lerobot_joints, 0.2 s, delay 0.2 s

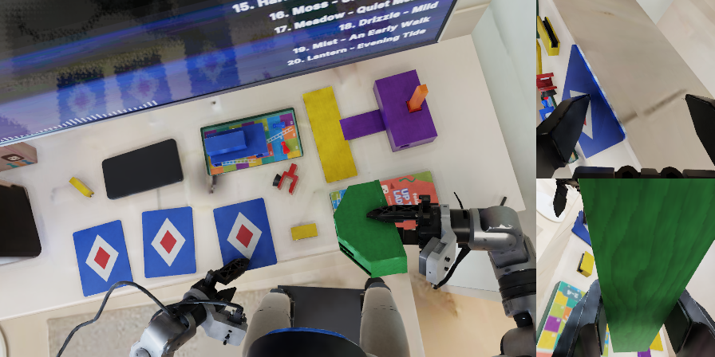R joints -27 -52 24 14 29 -63 65, 223 -80 111, 1 99 -17, 63 12 77, 35. L joints 24 18 34 -28 37 -63 -61, 136 148 -15, 49 -52 -70, -60 38 -70, 82. Camera 156 -6 850, 18 12 -98, 3 -99 -12
{"right_j1.pos": -26.6, "right_j2.pos": -52.3, "right_j3.pos": 23.9, "right_j4.pos": 13.6, "right_j5.pos": 29.3, "right_j6.pos": -62.5, "right_j7.pos": 64.7, "right_grip.pos": 43, "left_j1.pos": 24.5, "left_j2.pos": 17.6, "left_j3.pos": 33.7, "left_j4.pos": -27.5, "left_j5.pos": 37.2, "left_j6.pos": -62.9, "left_j7.pos": -61.3, "left_grip.pos": 100}

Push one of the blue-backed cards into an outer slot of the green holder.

{"right_j1.pos": -26.6, "right_j2.pos": -52.3, "right_j3.pos": 23.9, "right_j4.pos": 13.6, "right_j5.pos": 29.3, "right_j6.pos": -62.5, "right_j7.pos": 64.7, "right_grip.pos": 0, "left_j1.pos": 27.0, "left_j2.pos": 17.2, "left_j3.pos": 34.2, "left_j4.pos": -30.0, "left_j5.pos": 36.9, "left_j6.pos": -63.3, "left_j7.pos": -62.2, "left_grip.pos": 100}
